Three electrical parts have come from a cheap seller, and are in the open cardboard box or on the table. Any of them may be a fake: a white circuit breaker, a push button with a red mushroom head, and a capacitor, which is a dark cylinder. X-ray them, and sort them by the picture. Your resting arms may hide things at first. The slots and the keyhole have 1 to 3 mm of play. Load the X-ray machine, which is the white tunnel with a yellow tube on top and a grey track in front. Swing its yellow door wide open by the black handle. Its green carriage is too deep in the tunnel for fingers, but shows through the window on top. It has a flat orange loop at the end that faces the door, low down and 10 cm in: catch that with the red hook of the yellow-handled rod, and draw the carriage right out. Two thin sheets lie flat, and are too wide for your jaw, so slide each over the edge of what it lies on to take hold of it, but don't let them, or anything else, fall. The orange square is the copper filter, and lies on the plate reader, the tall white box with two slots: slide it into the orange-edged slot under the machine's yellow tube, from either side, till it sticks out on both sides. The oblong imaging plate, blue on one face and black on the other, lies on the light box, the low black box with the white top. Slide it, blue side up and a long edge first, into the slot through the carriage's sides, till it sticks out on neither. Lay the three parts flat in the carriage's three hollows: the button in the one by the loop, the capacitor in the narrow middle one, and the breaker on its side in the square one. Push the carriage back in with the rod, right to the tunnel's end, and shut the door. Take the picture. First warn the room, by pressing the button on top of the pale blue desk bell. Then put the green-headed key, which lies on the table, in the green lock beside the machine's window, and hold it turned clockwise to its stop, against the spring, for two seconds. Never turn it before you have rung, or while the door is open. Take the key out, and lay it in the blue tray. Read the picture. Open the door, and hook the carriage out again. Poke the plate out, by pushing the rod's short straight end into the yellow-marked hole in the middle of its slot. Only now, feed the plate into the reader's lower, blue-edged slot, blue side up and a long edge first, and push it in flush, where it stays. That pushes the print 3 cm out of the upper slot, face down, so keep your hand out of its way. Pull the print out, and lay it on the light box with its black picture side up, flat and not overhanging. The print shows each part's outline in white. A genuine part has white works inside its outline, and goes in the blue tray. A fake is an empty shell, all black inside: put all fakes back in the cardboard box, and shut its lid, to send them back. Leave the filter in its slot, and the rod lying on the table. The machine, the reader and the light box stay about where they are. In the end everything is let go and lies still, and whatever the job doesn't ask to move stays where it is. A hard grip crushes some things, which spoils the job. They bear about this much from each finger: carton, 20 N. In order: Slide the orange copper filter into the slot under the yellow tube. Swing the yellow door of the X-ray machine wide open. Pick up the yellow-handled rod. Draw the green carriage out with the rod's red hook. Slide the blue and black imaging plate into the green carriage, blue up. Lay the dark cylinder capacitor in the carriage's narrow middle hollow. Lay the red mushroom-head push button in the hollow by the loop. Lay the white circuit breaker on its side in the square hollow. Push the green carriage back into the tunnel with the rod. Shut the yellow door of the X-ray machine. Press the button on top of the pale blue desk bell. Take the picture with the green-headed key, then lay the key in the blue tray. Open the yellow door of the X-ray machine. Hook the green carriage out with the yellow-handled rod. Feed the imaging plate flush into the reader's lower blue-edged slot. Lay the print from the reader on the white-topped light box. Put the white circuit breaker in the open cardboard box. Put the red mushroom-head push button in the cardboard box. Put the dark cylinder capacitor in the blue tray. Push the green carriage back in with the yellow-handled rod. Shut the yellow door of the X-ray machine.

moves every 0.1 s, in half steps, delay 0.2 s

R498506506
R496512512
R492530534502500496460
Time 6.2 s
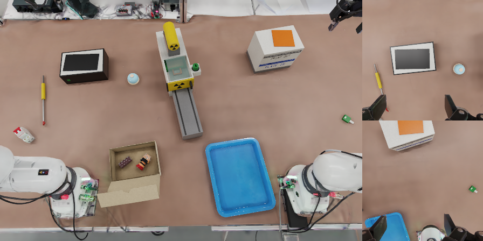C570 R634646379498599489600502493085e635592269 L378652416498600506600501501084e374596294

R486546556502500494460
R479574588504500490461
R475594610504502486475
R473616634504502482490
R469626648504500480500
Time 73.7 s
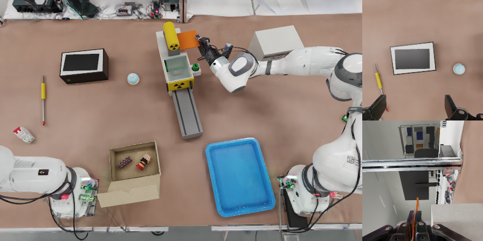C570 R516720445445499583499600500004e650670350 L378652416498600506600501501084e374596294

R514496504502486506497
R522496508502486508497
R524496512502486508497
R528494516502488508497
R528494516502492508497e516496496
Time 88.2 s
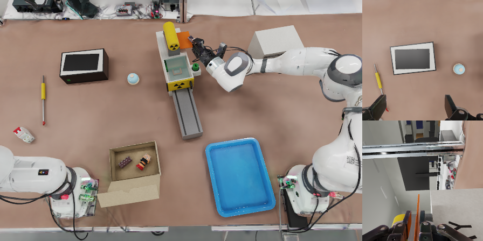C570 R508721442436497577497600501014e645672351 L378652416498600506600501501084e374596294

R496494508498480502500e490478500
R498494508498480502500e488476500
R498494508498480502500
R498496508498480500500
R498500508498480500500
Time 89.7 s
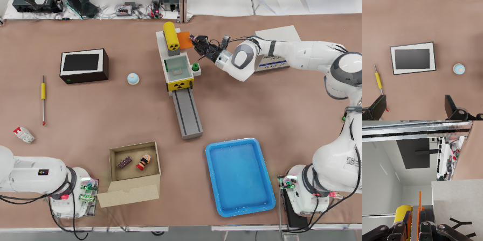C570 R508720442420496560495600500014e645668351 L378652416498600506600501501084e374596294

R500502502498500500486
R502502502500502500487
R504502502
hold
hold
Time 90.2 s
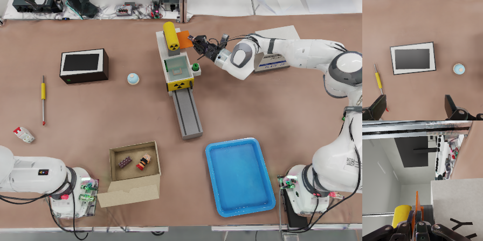C570 R507720443419498559497600499004e643667351 L378652416498600506600501501084e374596294

hold
hold
hold
hold
hold
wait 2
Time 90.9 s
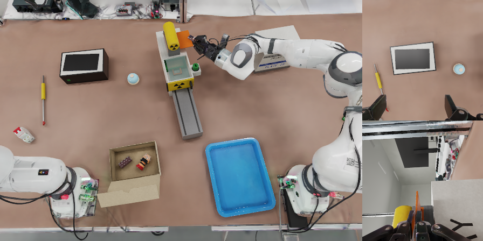C570 R508720443420497560496600500004e643667351 L378652416498600506600501501084e374596294

hold
hold
hold
hold
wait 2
R502500498
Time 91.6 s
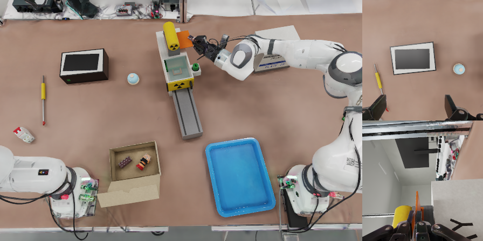C570 R507720443420497560496600500004e643667351 L378652416498600506600501501084e374596294

R500500498
R496498496
R492498494500500498497
R486498492
R480498490500500496497
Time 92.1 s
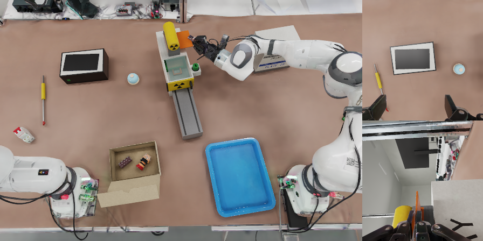C570 R507720443420497561496600500004e643668351 L378652416498600506600501501084e374596294

R472498488
R466498488
R458500486
R456500488
R454500490
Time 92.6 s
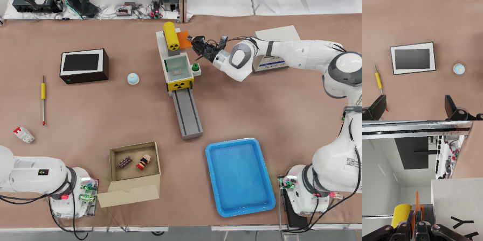C570 R505720441421498561497600500004e642668351 L378652416498600506600501501084e374596294

R452500490
R456500492
R460500492
R466500494e466488500
R472500496e470486500
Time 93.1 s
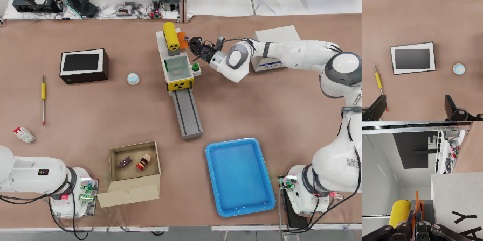C570 R501720441421498562497600500004e640668351 L378652416498600506600501501084e374596294

R476500496
R478500496
R480500496
R480500498
R482498498
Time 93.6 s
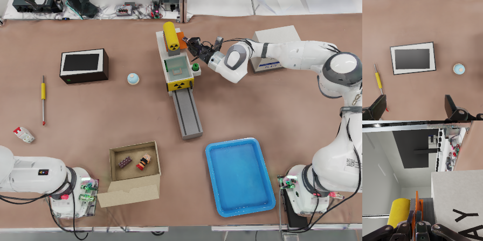C570 R500720440421498562497600500003e638668351 L378652416498600506600501501084e374596294

R488498498
R494498500
hold
hold
hold
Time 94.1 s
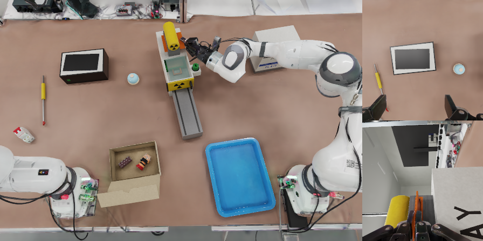C570 R498720440421498561498600501004e636667351 L378652416498600506600501501084e374596294

hold
R502500500500500502514
R504500500500500502512
R504500500500500502512
hold
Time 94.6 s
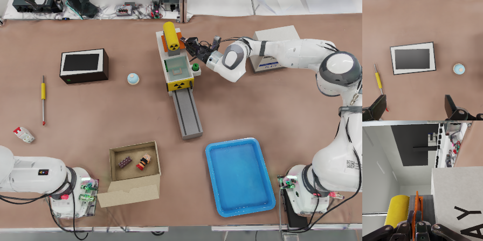C570 R498719440421498561498600500013e635666351 L378652416498600506600501501084e374596294

R502502496
R502502496
R502502496
R502502496
R502502496
R502502496
R502502498
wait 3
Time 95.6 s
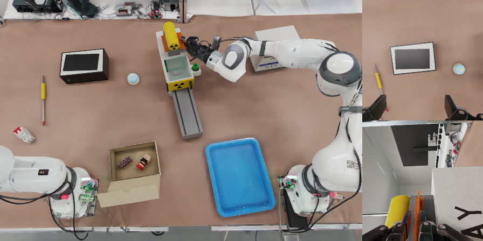C570 R498720440420498561498600500015e636666351 L378652416498600506600501501084e374596294

hold
hold
hold
hold
hold
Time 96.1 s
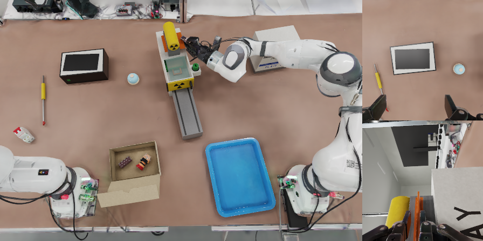C570 R498720440420498561497600500015e637667351 L378652416498600506600501501084e374596294

hold
R504500500 L508504498
R510500502 L516508496
R528500506 L544520488500498500462
R542500510 L570534480500496498462
R564500512 L610554469500494498464
R578498512 L638568461500492498479
R580486496500490498500e564458490 L662578449500492496494
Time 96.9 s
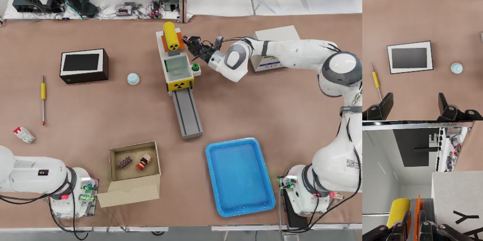C570 R502720442421497561498600501015e640666351 L385656415499600505600501501052e375596294

R578474480500480496500e566444484 L674584439500490496500
R550450448500464490500 L678586435500490496500
R528432422500454484500 L680588433500490496500
R503420396500446478500 L678588435500488496500
R485422380498444474500 L678588437500488496500
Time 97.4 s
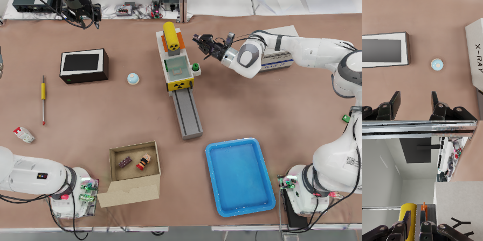C570 R515715439413496550497600503015e650661349 L418671407500600503600500506047e380596292

R487438368492444466500 L680592445500488496500
R497456362488446460500e476324438 L682596451498488498500
R529478360482450450500 L682600457498488498500
R561492362480452444500 L682602461498490500500
R607504373474458432500 L682600467500490502500
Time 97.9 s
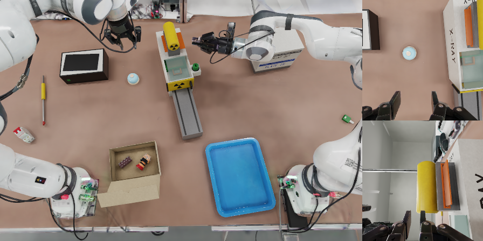C570 R511702417402510515510599503015e654642342 L453687394502600501599498512047e387598295

R643510385472464424500 L684596471500490502500
R683510407471478410500 L688596473500490502500
R704506425471488400500 L688598475500490502500
R722500445473506390500 L676600479500490500500
R730490457477520384500 L666600483500490500500
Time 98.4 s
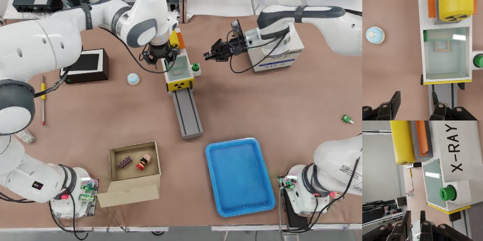C570 R533704396414549484550586494015e648614323 L486704384500600499598500517047e399606306

R730480469485540386500 L632594493502492500500
R726474475493554388500 L602586503502494500500
R714470479503564398500 L564564512504494500500
R702468481511570408500 L536546518
R672466485516566426500 L518524520504496500500
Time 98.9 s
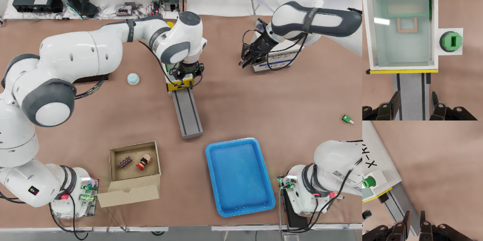C570 R574708389463591483590531471015e634597297 L509722378500600497598501521047e412618314

R648464489518560440500 L508508518
R604464497518546458500e453494412 L506500516
R570464504518534472500e466498436 L506500512
R534464512516522484500 L506502510
R510464516514512494500 L504504508
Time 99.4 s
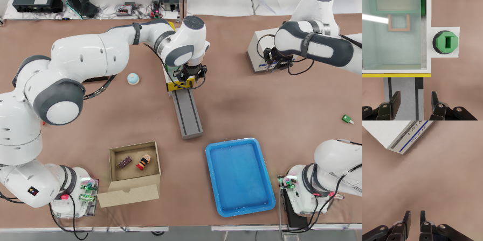C570 R601708384497600494582498443015e624594281 L511724379501600497598500522047e415622316

R496464518512508498500 L504504508
R492462518512506500500 L506504506
R490462518512504500500 L506504504
R490462518512504500500 L504502502
R490466514510504498500
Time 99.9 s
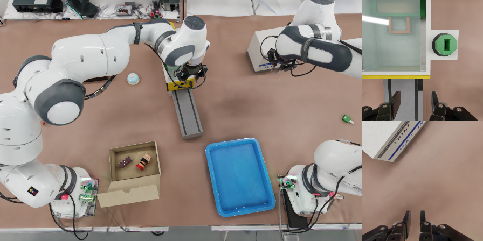C570 R603708384500600496580498440015e623594278 L511724380500600499597500522047e415622316

R492472510506502500500
R494482506
R496494504
hold
R496506500
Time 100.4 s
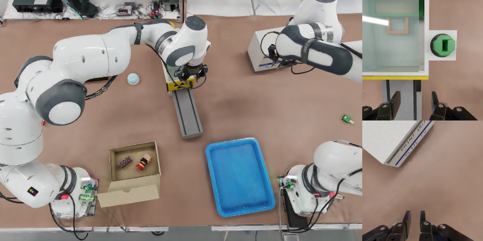C570 R603703386502600501579500439015e621594275 L512725381500600499597500523047e416623316

R496506500
R494506498
R494506500
R494506500
R494504502
R494502502
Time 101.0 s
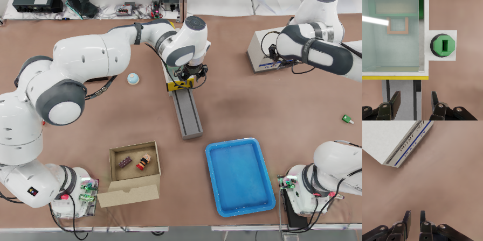C570 R603703386501600500579499439015e622594275 L512725381500600499597500523047e416623316

R496498502
hold
hold
hold
hold
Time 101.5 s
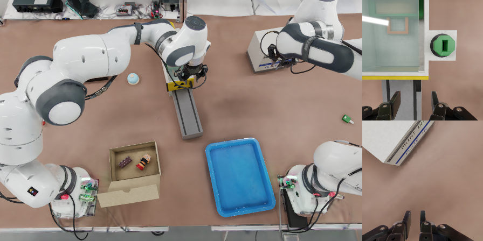C570 R602703386499600499579500438015e622593276 L512725381500600499597500523047e416623316

hold
hold
hold
hold
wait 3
L500504500
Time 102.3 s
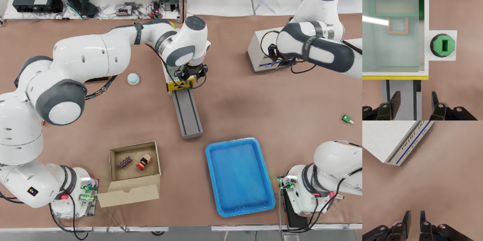C570 R602703386499600499579500439015e622594276 L512725381500600499597500523047e416623316

L500508500
L500518500
L500528500
L500540500
L500548500
L502552502
L502554504
L502548504
L504544504
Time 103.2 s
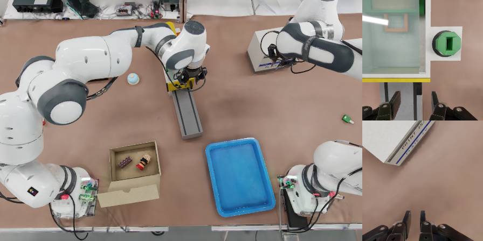C570 R602703386500600499579500439015e622594276 L511730380500600499598500522047e416624317

L504536504
L504528504
L504522504
L502516504
L502514504
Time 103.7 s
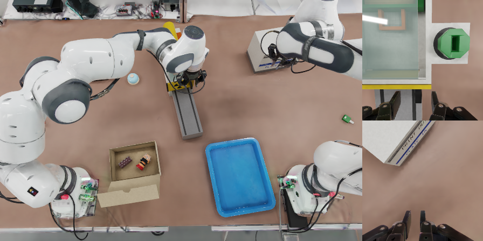C570 R602703386500600500579500439015e622594276 L511735380500600499598500522047e417626318

L502512504
L502512504
L504512502
L504510500
L504506500
L504500500502500500460
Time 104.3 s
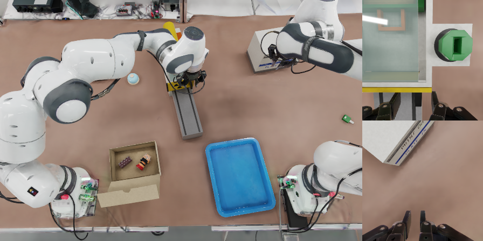C570 R602703386500600499579500439015e622594276 L511737380500600499597500522047e417626318

L502498502502500500460
L502496502502500500460
L500496502500500500471
L498496502500500500486
L498496502500500500490
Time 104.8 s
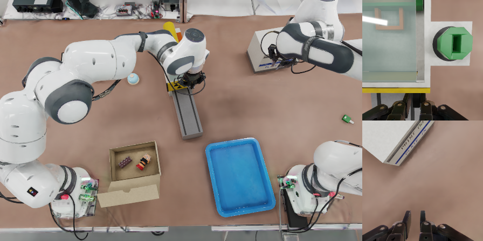C570 R602703386500600499579500439015e622594276 L512737380500600500597500522011e418627318

L498496502500500500490
L498496502500500500490
L498496502
L498496502
L498496502
L498496502
L498496502
L498496500
L498496500
L498496500
L498496500
L498496500
L498496500
L498496500
L498496500
L498496500
L498496500
L498496500
L498496500
L498496496500504500490
L498496494500508500490
L498496482500518500490
L496496472500528500490
L494496458500540500490
L492496448500550500490
L488496440500558500490
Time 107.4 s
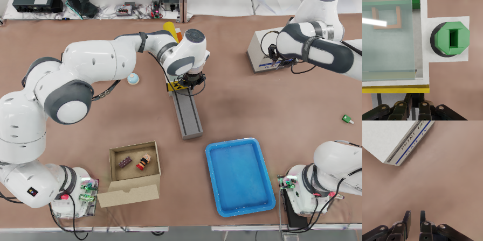C570 R602703386500600500579500439015e622594276 L512737378500600499599500515011e417625318

L484496436502562498490
L476496430502570496490
L470496424502576496490
L456496420502586496490
L446496418500592496490
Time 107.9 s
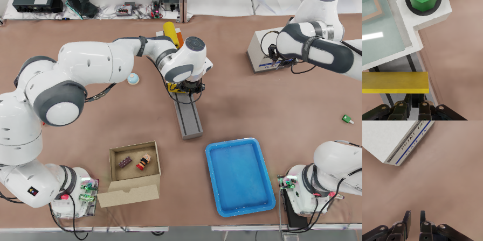C570 R602703386500600500579500439015e622594276 L509737368498600499598502479011e414620315

L430496420500600496490
L420496424500606496490
L404496433500612494490
L394496443502616494490
L384496459502620494490
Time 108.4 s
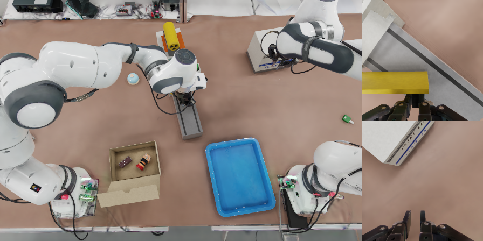C570 R602703386500600500579500439015e622594276 L497737354497600498569501428011e405611310

L378496473502622494490
L378496495502620494490
L380496509502618494490
L390496527500614494490
L400494539500610494490
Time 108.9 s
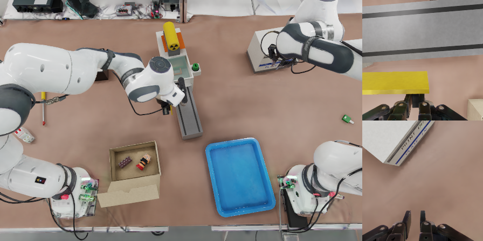C570 R602703386500600500579500439015e622594276 L474737351497600499500499400011e394603303

L416494548500602494490
L430494552500596494490
L444494554500588496490
L456494552498582496490
L466494548498574498490
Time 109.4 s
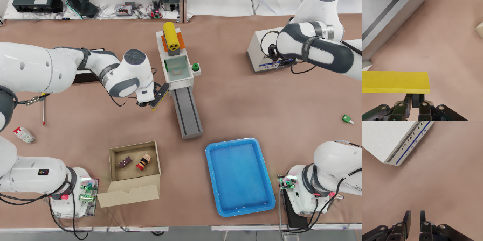C570 R602703386500600500579500439015e622594276 L456737362499600501438500421011e386600300

L474494546498570500490
L480494544498564502490
L482494544498560504490
L488494538498552504490
L490494534498546504490
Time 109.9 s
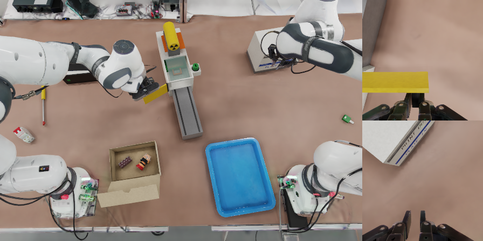C570 R602703386500600500579500439015e622594276 L452737373502600501412502453011e383601304

L494494526498538506490
L494494518498530506490
L496494510498522506490
L496494502496516504490
L498494500496512504490
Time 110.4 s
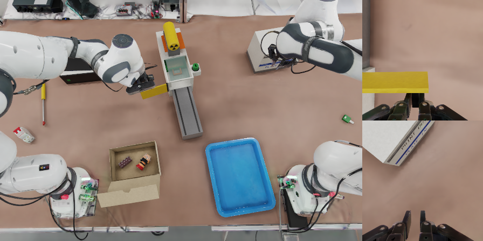C570 R602703386500600500579500439015e622594276 L451737378502600502405502470011e382603308

L498494498496510504490
L498494496496508504490
L498494496498508504490
L498494494498508504536
L498494494498506502536
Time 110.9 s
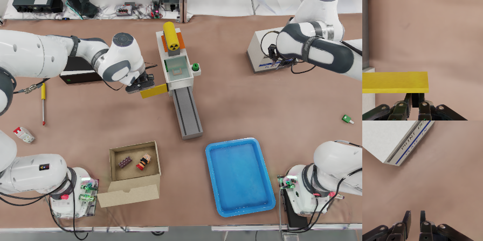C570 R602703386500600500579500439015e622594276 L450737379501600501404501472011e381603309

L498494494498506502536
L504496496500502500524
L508500496502500498512
L508502496
L506502496
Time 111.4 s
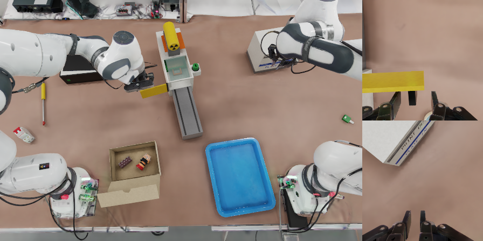C570 R602703386500600500579500439015e622594276 L449736379499600500403499475047e381603309

L504504498
L504504498
L502504498
L502504498
hold
hold
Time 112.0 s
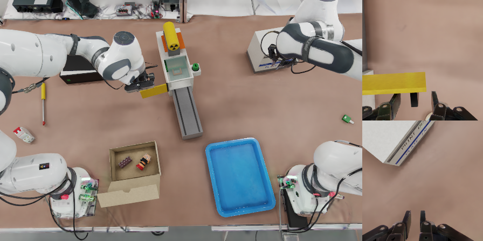C570 R602703386500600500579500439015e622594276 L450736378500600500403500475047e381603309

hold
hold
hold
hold
hold
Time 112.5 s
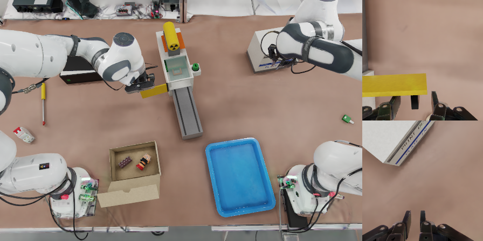C570 R602703386500600500579500439015e622594276 L450737378500600500403500474047e381603309

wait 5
L502494500
L502488500
L502470500
L502456500
L500434496
L498420492496498500500
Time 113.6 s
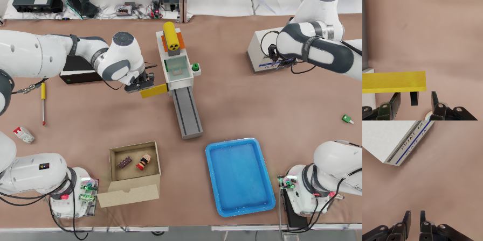C570 R602703386500600500579500439015e622594276 L450735379500600502403501474047e381602306

L480414492494482500516
L464416496492466500516
L438436498492436498515
L420456500492410498500
L406478497492388498500
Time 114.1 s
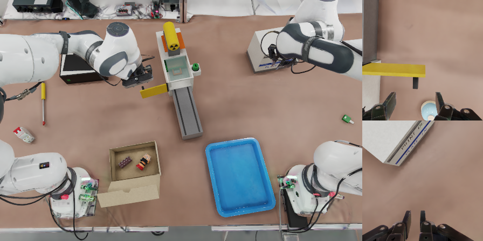C570 R602703386500600500579500439015e622594276 L447721380500600502409501459063e382597296

L396494493490378498500
L392502491490372496500
L392504491492370496500
L392506493492368496500
L394506495494368496500
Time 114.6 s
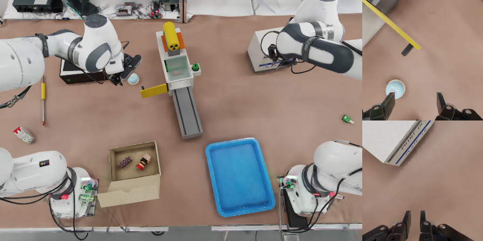C570 R602703386500600500579500439015e622594276 L429719381500600501463501407063e382595287

L398508497494368496500
L400510499496368496500
L400512499496368494500
L402514501496368494500
L402514501496366494500
